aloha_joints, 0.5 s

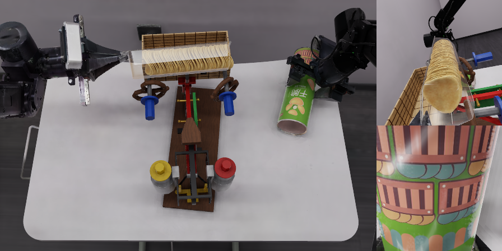R joints -3 139 105 -49 -20 15, 480 -267 40, 10 34 -93, -27 -89 -36, 68. L joints -1 119 64 58 82 18, 433 122 242, 12 -99 0, -95 -11 -29, 2. Camera 2 0 866, 42 0 -91, 0 -100 0
[-0.018, 2.084, 1.111, 1.017, 1.427, 0.307, 0.02, -0.047, 2.424, 1.826, -0.860, -0.349, 0.258, 0.78]

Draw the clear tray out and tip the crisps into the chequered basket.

[-0.017, 2.127, 1.168, 0.991, 1.427, -0.351, 0.00, -0.048, 2.424, 1.825, -0.857, -0.349, 0.258, 0.31]
